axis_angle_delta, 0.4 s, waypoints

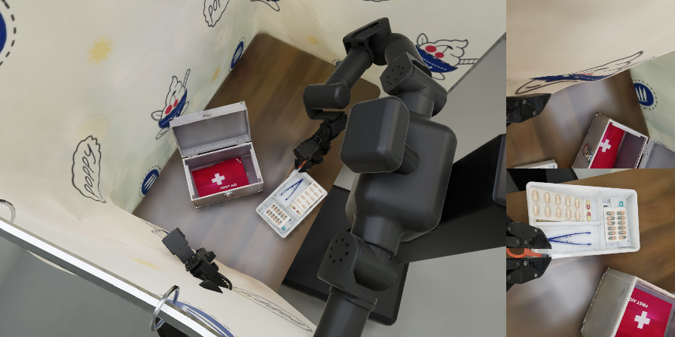R 205 -89 94, 18 33 -93, 89 -46 1, 13. L 382 348 268, 35 -15 -92, -44 -90 -2, 31. Camera 198 358 1292, 12 -30 -95, -92 -38 0

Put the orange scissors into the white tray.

right position: -0.7 5.1 -1.3; rotation: 0.13 0.12 0.98 3.2; gripper: 0.0
left position: -1.5 -3.5 -1.7; rotation: -0.07 0.98 0.17 1.8; gripper: 3.0
